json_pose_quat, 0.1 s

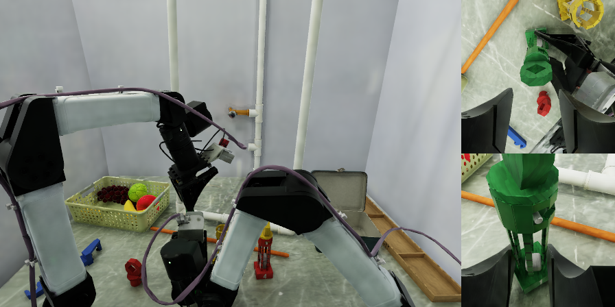R 235 110 42, 99 11 -5, 11 -99 0, 29. L 232 113 189, 15 -28 -95, -87 -49 1, 48. Camera -321 -11 520, 94 3 -35, 3 -100 0
{"right": {"position": [0.235, 0.110, 0.042], "rotation": [0.040, -0.724, -0.039, -0.688], "gripper": 0.029}, "left": {"position": [0.232, 0.113, 0.189], "rotation": [0.083, 0.852, -0.500, 0.135], "gripper": 0.048}}

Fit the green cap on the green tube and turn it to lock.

{"right": {"rotation": [0.041, -0.723, -0.039, -0.688], "gripper": 0.025}, "left": {"position": [0.234, 0.115, 0.188], "rotation": [0.076, 0.852, -0.499, 0.135], "gripper": 0.047}}
